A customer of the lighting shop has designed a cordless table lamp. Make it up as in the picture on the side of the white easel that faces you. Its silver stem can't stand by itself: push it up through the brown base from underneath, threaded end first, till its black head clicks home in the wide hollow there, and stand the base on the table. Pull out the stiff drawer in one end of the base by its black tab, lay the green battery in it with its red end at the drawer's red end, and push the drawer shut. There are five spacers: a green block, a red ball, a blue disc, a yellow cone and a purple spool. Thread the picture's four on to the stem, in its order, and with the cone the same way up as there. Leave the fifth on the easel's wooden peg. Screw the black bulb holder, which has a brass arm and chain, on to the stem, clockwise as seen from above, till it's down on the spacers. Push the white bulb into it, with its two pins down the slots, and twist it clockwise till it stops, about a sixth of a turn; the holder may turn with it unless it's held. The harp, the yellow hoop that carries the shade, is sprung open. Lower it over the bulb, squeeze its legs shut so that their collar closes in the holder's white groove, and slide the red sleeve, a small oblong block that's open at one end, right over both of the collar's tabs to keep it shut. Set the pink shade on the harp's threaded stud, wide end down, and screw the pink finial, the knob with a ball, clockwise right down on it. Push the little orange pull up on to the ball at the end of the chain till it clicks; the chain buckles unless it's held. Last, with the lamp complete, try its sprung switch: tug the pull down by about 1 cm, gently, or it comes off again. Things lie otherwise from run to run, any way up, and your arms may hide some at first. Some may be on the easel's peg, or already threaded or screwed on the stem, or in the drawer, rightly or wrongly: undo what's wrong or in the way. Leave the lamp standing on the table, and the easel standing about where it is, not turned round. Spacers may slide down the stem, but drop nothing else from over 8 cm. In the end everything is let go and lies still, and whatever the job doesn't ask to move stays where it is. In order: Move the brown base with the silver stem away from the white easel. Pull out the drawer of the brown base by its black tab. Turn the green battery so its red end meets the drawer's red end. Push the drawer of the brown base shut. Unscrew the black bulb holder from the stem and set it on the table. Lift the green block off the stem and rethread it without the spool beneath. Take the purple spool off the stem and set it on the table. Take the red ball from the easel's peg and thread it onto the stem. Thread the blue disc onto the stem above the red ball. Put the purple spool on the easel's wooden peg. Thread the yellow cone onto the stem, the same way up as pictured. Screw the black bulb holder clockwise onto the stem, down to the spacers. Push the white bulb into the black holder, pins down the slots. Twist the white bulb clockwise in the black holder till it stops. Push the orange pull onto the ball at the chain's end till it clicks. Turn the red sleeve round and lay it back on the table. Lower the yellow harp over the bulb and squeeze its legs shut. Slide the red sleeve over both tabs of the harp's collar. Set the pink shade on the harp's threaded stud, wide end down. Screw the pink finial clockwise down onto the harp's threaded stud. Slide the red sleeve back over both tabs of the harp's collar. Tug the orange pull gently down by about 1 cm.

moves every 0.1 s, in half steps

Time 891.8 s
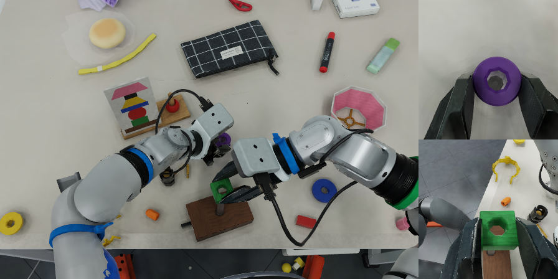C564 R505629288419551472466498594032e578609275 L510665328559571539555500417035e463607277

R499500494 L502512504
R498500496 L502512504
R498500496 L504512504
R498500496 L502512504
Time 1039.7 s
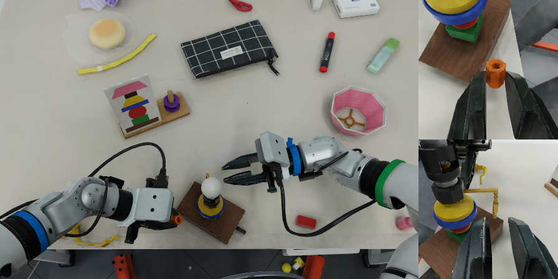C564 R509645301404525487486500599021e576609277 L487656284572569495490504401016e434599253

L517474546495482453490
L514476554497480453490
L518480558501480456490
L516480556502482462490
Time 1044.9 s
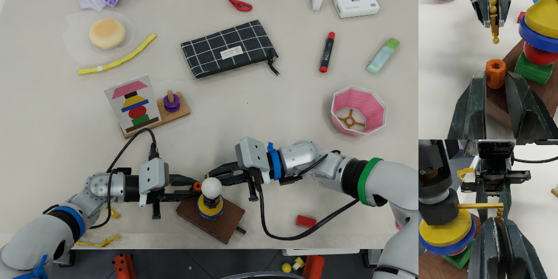C564 R501647299404524486485499599006e571612280 L497657300596527510511500401016e441619261

R500502500500500500495 L500494504
R500502500500500500495 L499494506
R500502500500500500495 L499494506
L499494506
L500494504
L500494504
L500494504
L499494506
L499494506
L499494506
L500494504
L500494504
L500494504
L499494506
L499494506
L499494506
L500494504
L500494504
L500494504
L500496504
L498496504
L498496504
L500496504
L500496504
L500496504
L500496504
L500496502
L500496502
L508494505
L513494506
L517494506
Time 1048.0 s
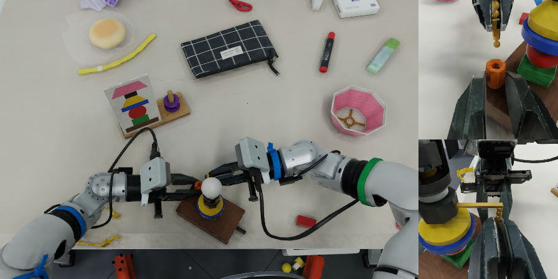C564 R501647299404525486485499599006e571612280 L498657300596527511511500401016e441619261

L519494506
L519494506
L519494506
L515494506
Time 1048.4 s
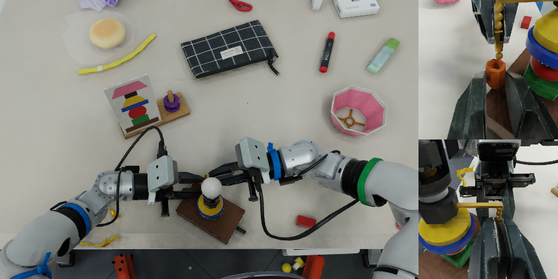C564 R501647299404525486485499599006e571612280 L500656301596527511512500401016e442619262

L510496503
L504496502
L502496502
L502496502
L502496502
L502496502
L502496502
L502496502
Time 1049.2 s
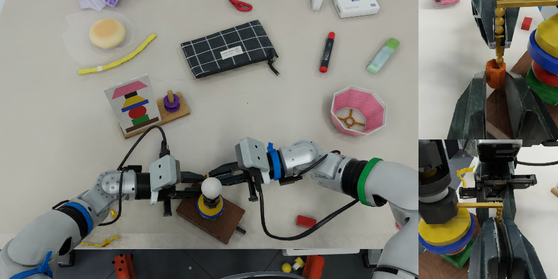C564 R501647299404525486485499599006e571612280 L502656301596527511512500401016e442618262

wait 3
L498494498502502500490
L498488496502504500490
L498484496
L498482498
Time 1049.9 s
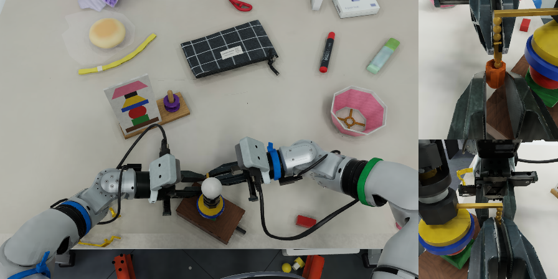C564 R501647300404524486485499599006e571612280 L502655301596527510510501401016e442617262

L498480500
L500478500
L500480502
L500486502
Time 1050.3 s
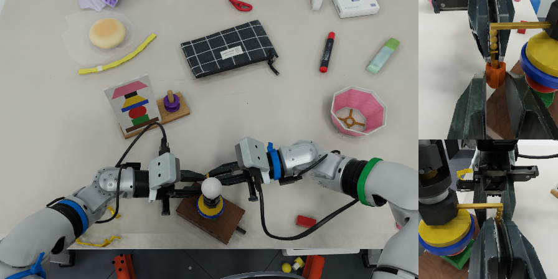C564 R500647299404524486485499599006e571612280 L501653300595528510510500400016e441616262

L500490502
L500490502
L500490502
L500490504
L500490504
L500490504
L500490504
L500496502502500498490
L500502500500500500490
L500500500500500500514
L500500500500500500512
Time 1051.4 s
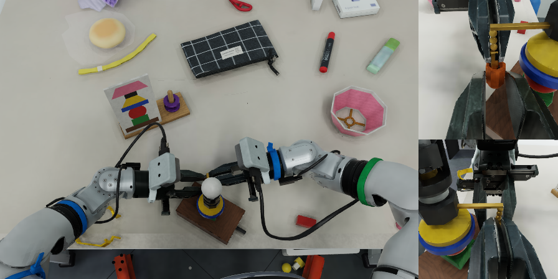C564 R501648299404525486485500599005e571612280 L501653300596528510510501401021e441615262

L500500500500500500509
R498494500 L498504498
R498494500 L498504498
R498496500 L498504498
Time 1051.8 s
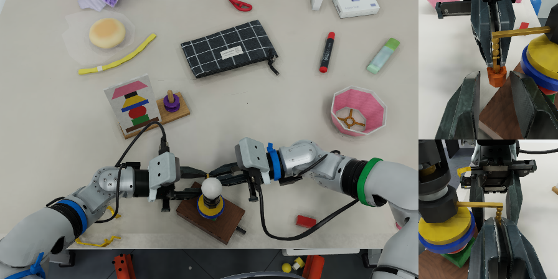C564 R501648299404525486485500599005e571612280 L502652301596528510510501401026e440615262

R500496502502500502516 L476498495
R500496502502500502516 L458492495
R500496500502500502512 L450488495
R498496500 L468494498
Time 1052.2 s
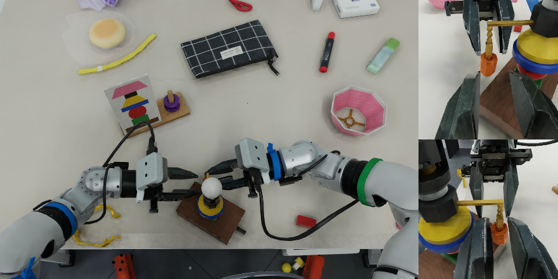C564 R501648299404525486485500599020e571612280 L496651299596528509509501400026e439614260

R510492501 L484498500
R520490504 L494502501
R524488503 L496504502
R518490500 L496504502
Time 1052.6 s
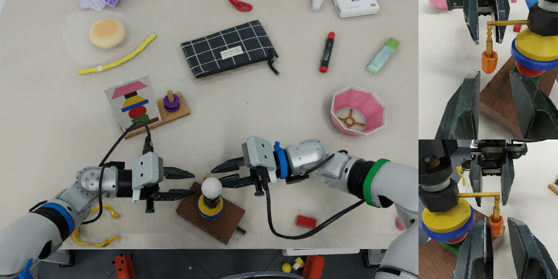C564 R504647300404526487486499599020e573611279 L495650299596528509509501400026e438613259

R516490502 L496504502
R514490502 L496504502
R514490502 L496504502
R516488504 L496504502
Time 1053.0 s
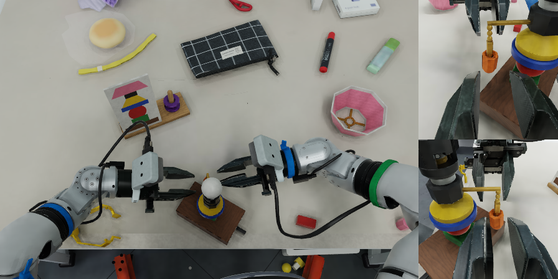C564 R507647300404526486485499599020e574610278 L495650299596528509509501400026e438614259

R510490503 L496504502
R504492502 L496504502
R500494502
R500494502
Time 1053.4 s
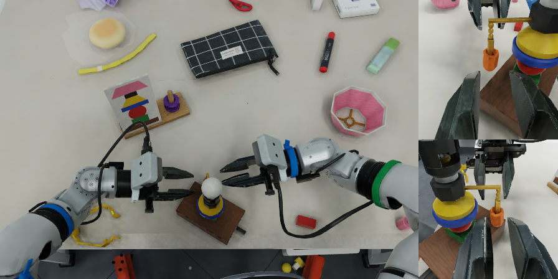C564 R508646300404526486485499599020e575610277 L495651299596528509509501400026e438614259

R500492502
R500494502
R500494502
R498496502
R498496502
R498494502
R498494502
R498496500
R498496500
R498496500
R498496502
R498496502
R498496500
R498496500
R498496500
R498496502
R500496502
R500496502
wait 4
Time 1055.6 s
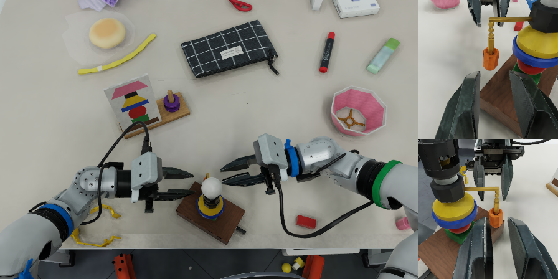C564 R508646300404525486486499599020e575610277 L494651300596528509510500400026e438613259

R515502496499504488516 L471500493501500512500
R533504492499506476516 L441498487502500522500
R538510484497506470509 L433500483501502528500
R539522478494504467500 L434506475497506530500
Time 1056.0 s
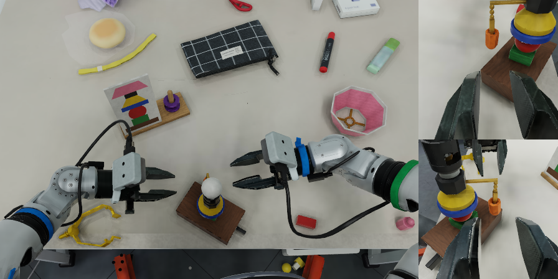C564 R513645300407535491490501600035e579605274 L485650299592539511511503401026e435609255

R539526476494506467500 L431512470495504532500
R536526480493508469500 L435512473495504530500
R539528478493508469500 L435512471495504530540
R541528478494508465500 L429512472495504532540
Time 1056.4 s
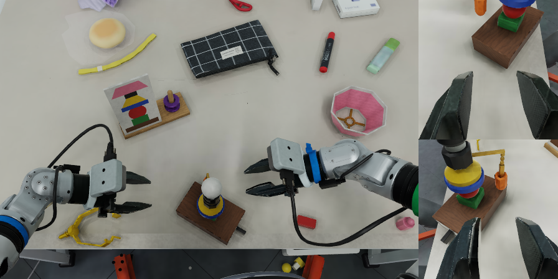C564 R520647298414551495496504600035e582600270 L473651294584554509509502400049e432604251

R538526480495508469500 L432510474495502530540
R541528476494508467500 L431512472495500532524
R545528475494510465500 L427512470494500534512
R543524479496508467500 L433512472495500530500
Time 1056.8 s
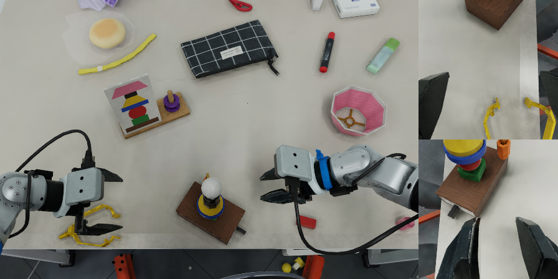C564 R527649295424565499504506600035e585596265 L460652290573568508509502400082e430600246

R545528477496508467500 L435520473495502532500
R549530475496510465500 L427524472494500534500
R543526479495510469500 L434522475495500530500
R545526475496510467500 L435528473495500532500
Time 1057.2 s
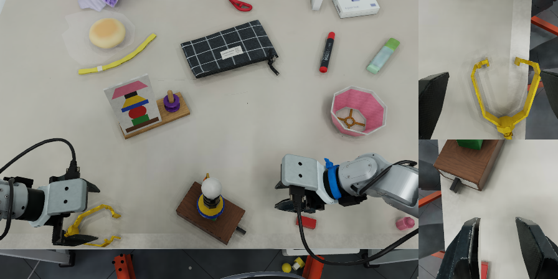C564 R534652292436577502511507599035e587594261 L449655286560580506509501400082e430598243

R551526475496510465500 L431532472496500534500
R549524477498508468500 L436530475497498530500
R549524475496508467500 L461520486498500518500
R549522475496508467500 L483512490497500508500
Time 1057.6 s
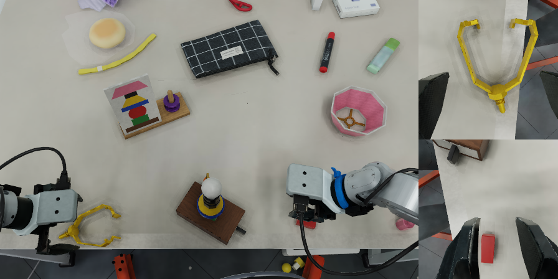C564 R541654288450587505518505598035e588593257 L441658283549587506509501400082e429597241

R551522477498510468500 L491508493
R534518484498506478500 L495506493
R528514485498504482500 L495506493
R526512487498504484500 L495506493
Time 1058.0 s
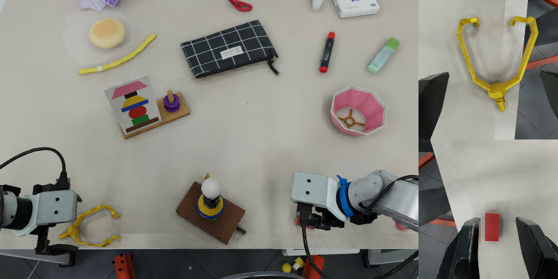C564 R546656286461592506523504597035e589593255 L441658283548587506509501400082e429597241

R528512487498504484500 L495506493
R525512489498504484500 L495506493
R523510490500502486500 L496506496
R523510490500502486500 L496504498
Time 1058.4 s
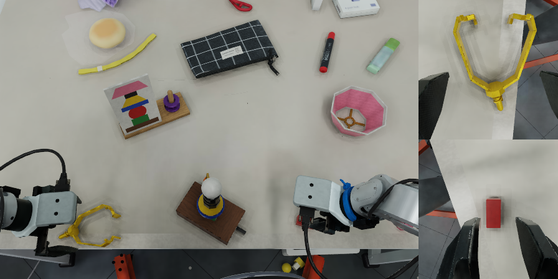C564 R549657284468595506526502597035e589592254 L441659282548588505509501400082e429597241

R521508490499502488500
R519508492499502488500
R515508496499500492500
R508506497499500494500
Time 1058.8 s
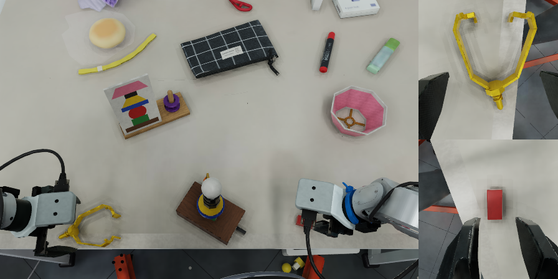C564 R551657283472596507527501596035e589593254 L440659282548588505509501400082e429597241

R506506499
R506506497
R504504498
R504504498
R504504496
R504504498
R504504498
R504504498
R504504498
R504504498
R504504498
R502504498
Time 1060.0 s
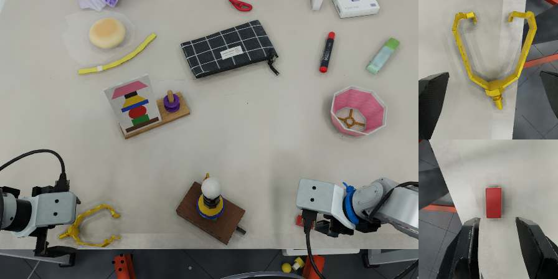C564 R552657283473596507528501596035e589593254 L440659282548588505509500400082e429598241

R502504498
R502504498
R502502496
R502502496
R502502498
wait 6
R492530499 L514524502
R484552500 L526546501
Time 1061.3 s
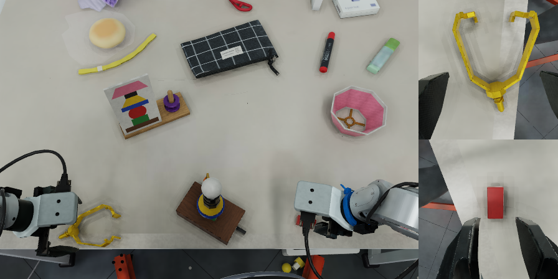C564 R552661283475597506526501597035e589593256 L441661282548588505509501400082e429598241

R484544502 L524542501
R487530507 L516530500
R491526507 L514526502
R492522503 L510520501
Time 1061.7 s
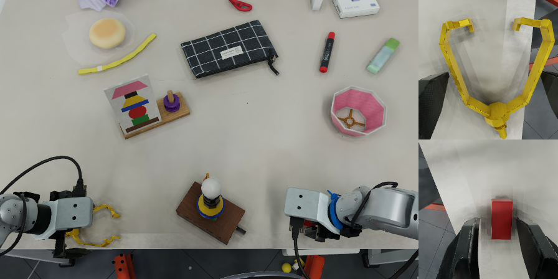C564 R549667283475597505525501597035e587594261 L445667282548588505509501400082e430600243

R495508506 L506510501
R500500504500502502465 L500502500500498500460
R500500502500502502465 L498502500500498500460
R500500500500502502479 L498500500500498500460
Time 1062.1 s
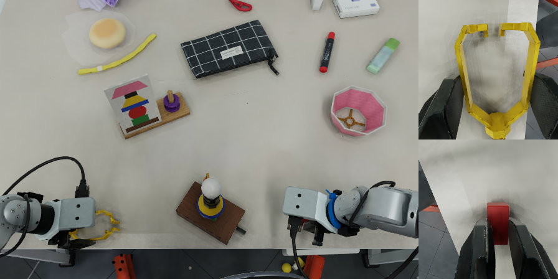C564 R549668284474596506526500597018e586594262 L446667283548587505508501400049e430600244

R500500500500502502484 L498500498500498502460
R500500498500502502484 L498502498500498502460
R500500498500500500484 L498502498500498502460
L498502500498500502460
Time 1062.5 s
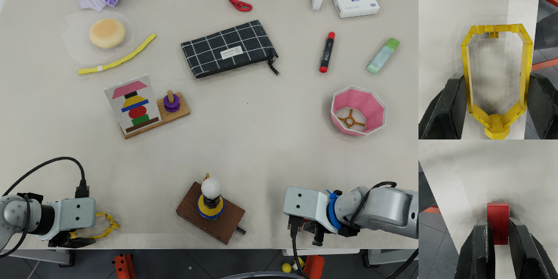C564 R549668284474596507527501596018e587594261 L446667282548587505509501400046e430600243

R502470500 L498466500
R502438500 L496428500
R498446500 L500438498
R497476494 L504468500
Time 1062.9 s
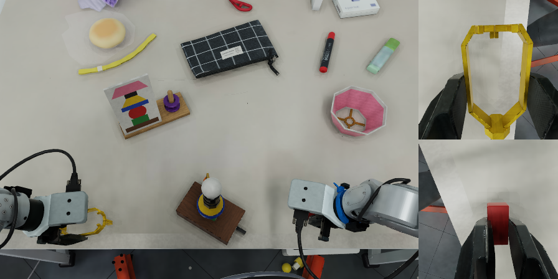C564 R550661284475596508527499596018e588592258 L444660282546588505509501400046e429597240

R497496494 L506492501
R496496498 L502492504
R496496498 L502492504
R494496499 L501492506
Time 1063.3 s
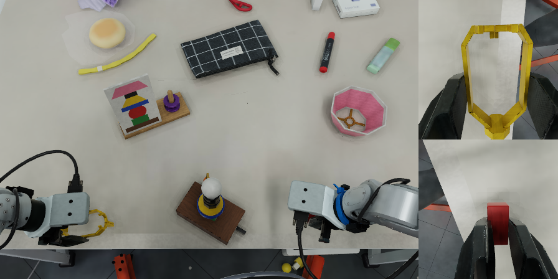C564 R550660284475597507527500596018e588592258 L445660282547588504509500400046e429597240

R496496500 L501492506
R496496502 L501492506
R496496502 L501492506
R496496502 L501492506
R496496502 L501492506
R496496502 L502494504
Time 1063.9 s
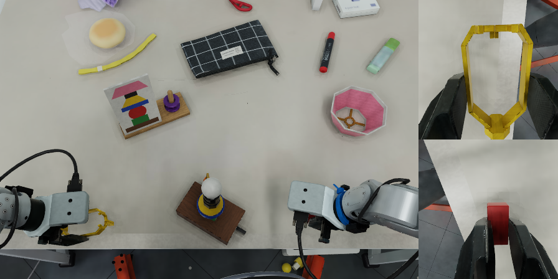C564 R550660284475597507527500596018e588592258 L445659282547588504509500400046e429596240

R496496502 L502496502
R496496502
R496496502
R498498502
